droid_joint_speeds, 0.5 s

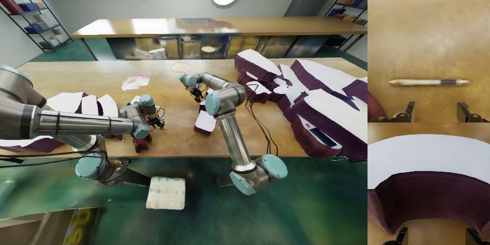R joints 113 -31 47 -77 -122 -44, 666 -199 40, -17 -64 -75, -97 26 0, 74. L joints 33 -87 131 -135 -90 -223, 331 203 58, 0 0 -100, -24 -97 0, 58. Camera -118 -18 777, 57 1 -82, 0 -100 -1

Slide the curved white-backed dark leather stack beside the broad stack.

[-0.01, -0.01, 0.04, -0.04, 0.00, -0.01, 0.15, 0.00, 0.03, 0.02, -0.05, 0.00, 0.00, 0.35]
